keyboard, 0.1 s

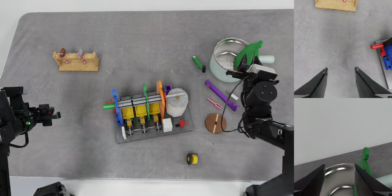R 331 686 456, 12 4 99, 97 22 -13, 37. L -325 652 259, 10 80 59, 99 -12 0, 33. Camera 866, -3 91 41, 100 3 0

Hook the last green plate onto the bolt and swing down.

R> d8 f3 w4
